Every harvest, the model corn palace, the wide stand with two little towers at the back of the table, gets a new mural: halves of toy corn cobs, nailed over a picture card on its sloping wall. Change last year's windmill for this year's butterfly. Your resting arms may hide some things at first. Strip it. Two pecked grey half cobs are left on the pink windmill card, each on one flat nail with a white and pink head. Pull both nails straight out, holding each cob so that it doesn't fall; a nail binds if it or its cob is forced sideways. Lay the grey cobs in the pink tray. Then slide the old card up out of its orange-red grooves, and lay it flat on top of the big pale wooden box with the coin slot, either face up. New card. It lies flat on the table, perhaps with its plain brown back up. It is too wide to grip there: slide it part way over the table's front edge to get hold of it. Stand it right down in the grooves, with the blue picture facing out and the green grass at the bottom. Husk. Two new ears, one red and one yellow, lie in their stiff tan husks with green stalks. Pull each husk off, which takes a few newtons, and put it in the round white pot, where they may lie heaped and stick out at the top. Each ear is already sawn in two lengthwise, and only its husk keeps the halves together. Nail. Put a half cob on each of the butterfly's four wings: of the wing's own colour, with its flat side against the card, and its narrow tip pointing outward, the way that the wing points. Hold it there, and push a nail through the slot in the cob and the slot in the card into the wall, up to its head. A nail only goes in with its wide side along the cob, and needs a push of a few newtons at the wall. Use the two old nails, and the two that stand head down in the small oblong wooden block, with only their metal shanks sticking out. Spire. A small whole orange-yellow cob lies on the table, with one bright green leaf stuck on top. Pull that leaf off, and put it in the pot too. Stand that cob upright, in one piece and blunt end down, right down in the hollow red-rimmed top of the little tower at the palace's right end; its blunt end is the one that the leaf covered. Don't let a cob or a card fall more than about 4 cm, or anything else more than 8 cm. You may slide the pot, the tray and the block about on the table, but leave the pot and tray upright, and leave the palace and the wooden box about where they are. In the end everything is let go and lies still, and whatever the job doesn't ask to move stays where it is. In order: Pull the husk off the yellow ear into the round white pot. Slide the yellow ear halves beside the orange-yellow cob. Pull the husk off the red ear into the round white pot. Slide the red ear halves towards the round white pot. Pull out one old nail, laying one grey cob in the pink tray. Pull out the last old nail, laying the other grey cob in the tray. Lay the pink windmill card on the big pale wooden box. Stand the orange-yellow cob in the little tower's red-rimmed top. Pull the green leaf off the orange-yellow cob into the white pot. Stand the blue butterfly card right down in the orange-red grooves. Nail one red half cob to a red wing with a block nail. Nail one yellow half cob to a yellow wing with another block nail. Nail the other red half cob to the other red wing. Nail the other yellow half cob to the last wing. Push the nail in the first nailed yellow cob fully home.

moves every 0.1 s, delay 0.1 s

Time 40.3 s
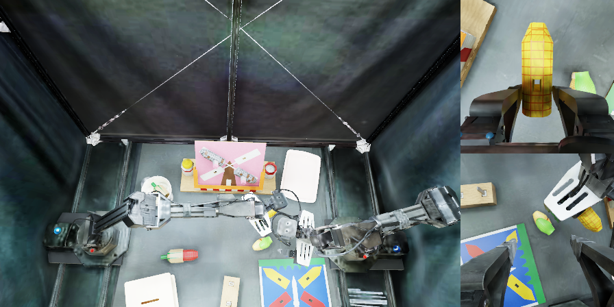C563 R544750305446583513520498598061 L533789331527595514454500589031

R497498499 L506534509501497499490
R496498499 L504533507
R496499499 L500521506
R496499499 L498509506
R496499499 L499500506
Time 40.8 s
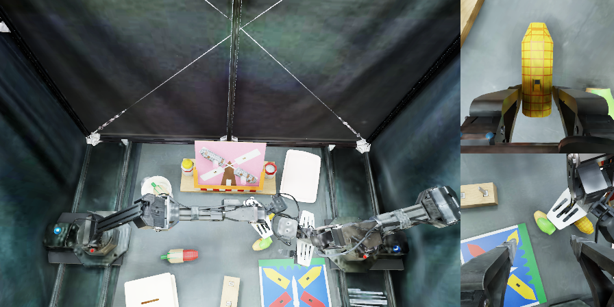C563 R544750305446583512520498598061 L536803332526595515452499588031

R496498499 L499498506
R496499499 L499498506
R496499499 L499497506
R497499499 L499497506
R497499499 L499496506
R496499499 L499497506
R496499499 L499497507
R496499499 L499496506
R496499499 L499496506
R496498499 L499496506
R496499498 L499496506
R496499499 L499497506
R497499499 L500496506
R496499499 L500496503
R496499499 L500496501
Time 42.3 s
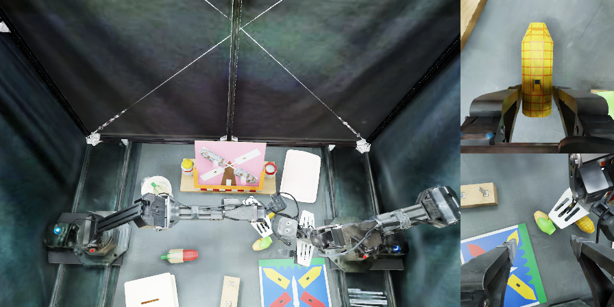C563 R544750305446583512520499598061 L535804333526595516451499587031

R496499499 L500497501
R497499500 L501496500
R497499499 L500495501
R496498499 L500496501
R497499499 L500496501
R496499499 L500496501
R496499499 L501495501
R496499499 L501495501
R497499499 L500500501
R497499499 L500503500
R496499499 L499506501500499500490
R496499499 L499506501
R497499499 L499504501
R497499499 L499508500
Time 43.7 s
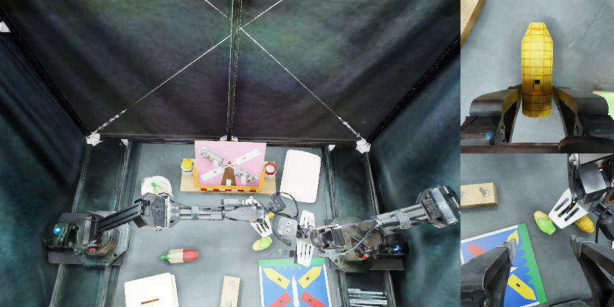C563 R544750305446583512520499598061 L535805334526595516451499587031

R496499499 L498510501500500502490
R496499499 L498509501
R497499499 L499506501
R497499499 L499504501
R497499499 L499504501
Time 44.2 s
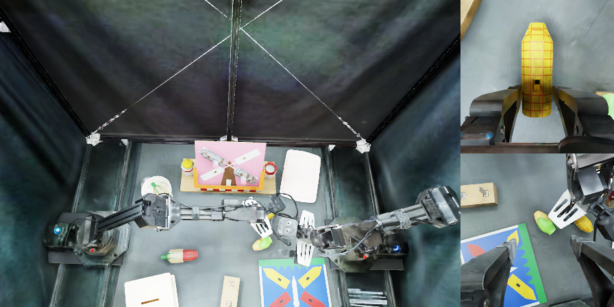C563 R544750305446583512520499598061 L535807334526595516451499587031

R496498499 L500504500
R496499499 L499504501
R496499499 L500504500
R496499499 L499504501
R497499499 L499505501
R496499499 L499504501
R497499499 L499505501
R497500499 L499505500
R497500499 L499504501
R497499499 L500504501
R497500499 L499504501
R497499499 L499505501500500501523
R497500499 L500504500500500500523
R497500500 L500503501500500500519
R497499499 L500502501
R497499499 L499502501
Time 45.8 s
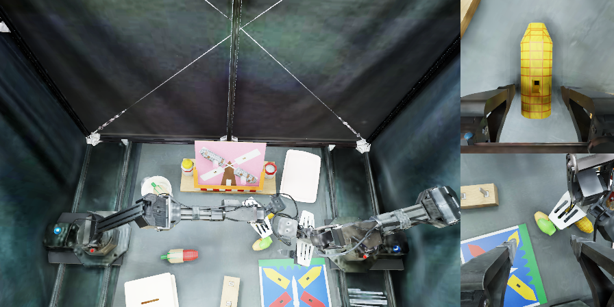C563 R544750305445583512520499598061 L535808334526595516451499587052

R497499499 L499502501
R497500500 L499502501
R497499499 L499502500
R498499500 L499502500
R498499499 L499502501
L499502501
L498502501
L499502500
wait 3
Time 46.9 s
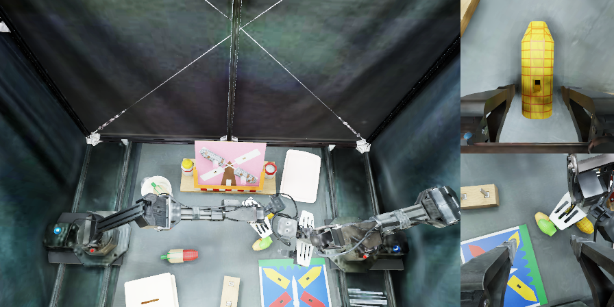C563 R544750305445583512520499598061 L535808334526595516451499587053

hold
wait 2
L496485498499500500513
L493471496500500500513
L487458491499500501507
L484448486499501500500
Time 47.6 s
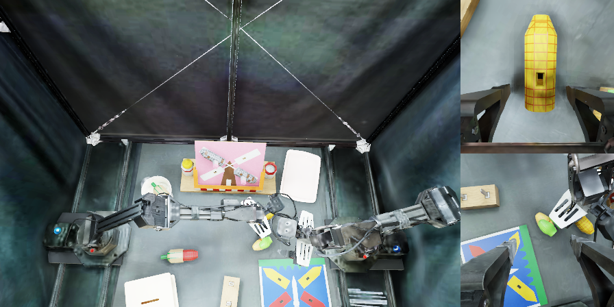C563 R544750305445583512520499598061 L533807334523596516450498587064

L468450475498504506500
L453457463496507512500
L441466457494510516500
L435472455493511518500
L432477459493511519500
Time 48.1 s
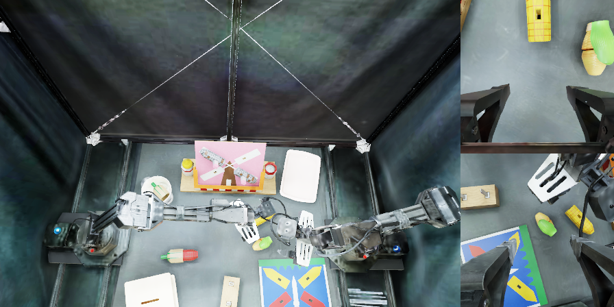C563 R543750305445583512520499598061 L515790323508599510457495590065

L430480460493511520500
L428483462493511520500
L426485465493511521500
L425487467492512522500
L423489469491512522500
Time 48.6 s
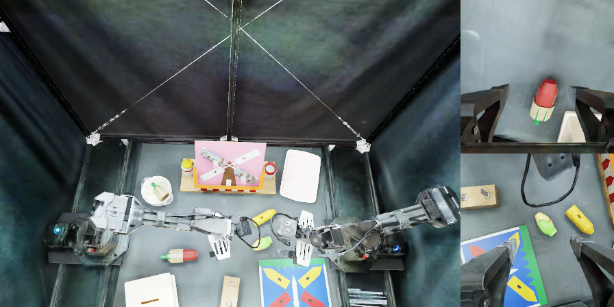C563 R543750305445583512520499598061 L484784308477597501473493596065

L426495474492512521500
L429501476492511520500
L450514483494508514500
L470524489496505508500
L486531494498503503500
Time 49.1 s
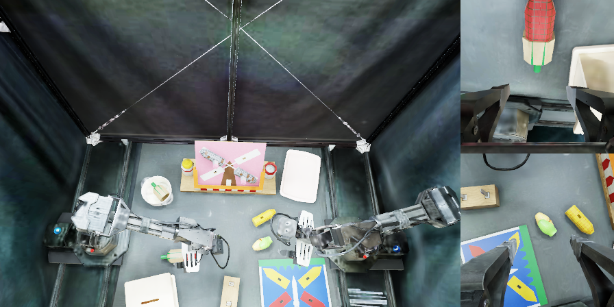C563 R543750305445583512520499598061 L457786298452588496489499599065

L494534496
L496524496
L496513497
L495505497
L495504497
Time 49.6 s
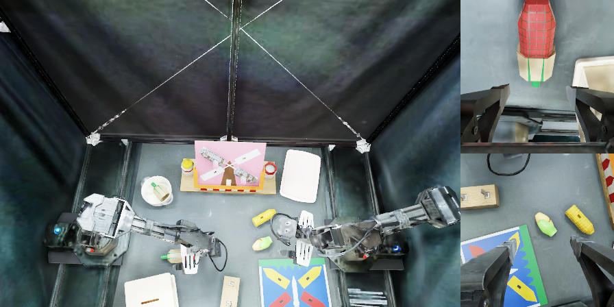C563 R543750305445583512520499598061 L456795298452588496490500600065

L495503497
L495503497
L495503497
L495503497
L495503497
L496503497
L496502498
L497502498
L497502498
L497502498
L497501498
L497501498
L497501497
L497502497
L497501497
L498501498
L497502498
L498501498
L497508498
L496515498500500501500
L496518497
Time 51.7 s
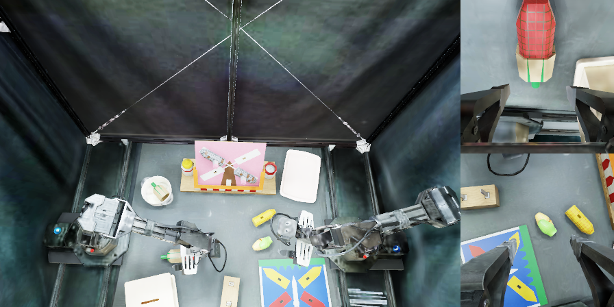C563 R543750305445583512520499598061 L455797298452587496491500600065

L496517498
L495514497
L495510497
L495509498499500502500
L495509497
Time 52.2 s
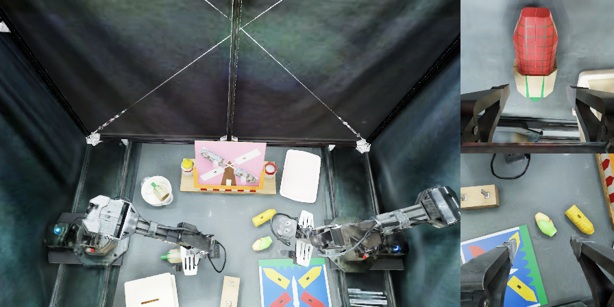C563 R543750305445583512520499598061 L455802298452588496490499600065

L495510497
L496510498
L495509498
L496506498
L496503498
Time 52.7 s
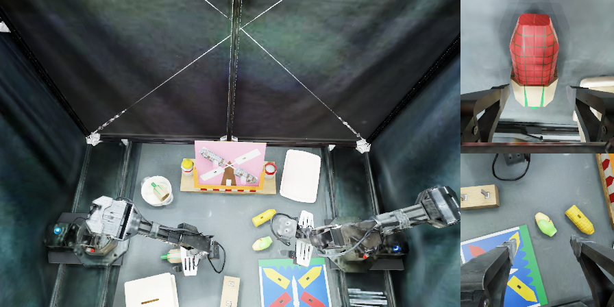C563 R543750305445583512520499598061 L455805297452588495490500600065

L496502499
L497501498
L496502499
L497501498
L496502498
L496502498
L497501498
L496502498
L497501498
L497501498
L497502498
L497502498
L497502498
L497501498500500502460
L497501498500500502460
L496502498500500502460
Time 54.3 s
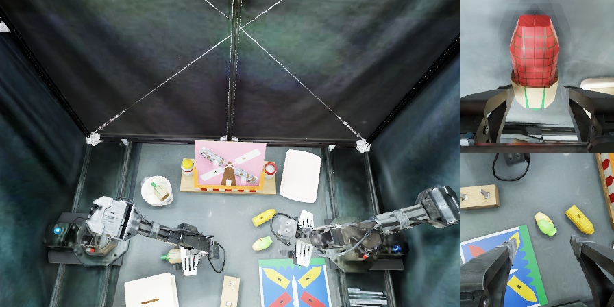C563 R543750305445583512520499598061 L455806297452587495490500600049

L497501498500500501460
L497501498500500501460
L497501498500500502460
L497501498
L497501498
L497501498
L498501498
L497502498
L497502498
L498501498
L497502498
L498501498
L497502498
L497502498
L497501498
L497502498
L498487498
L498473498
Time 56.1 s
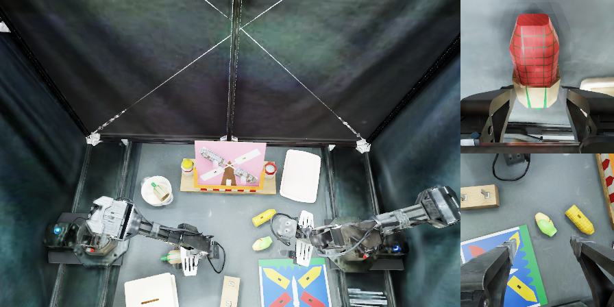C563 R543750305445583512520499598061 L454805298451587496490500600046

L501459498500500500490
L506452498500500497490
L522447503502503488490
L537443507504506481490
L552443510507508474490
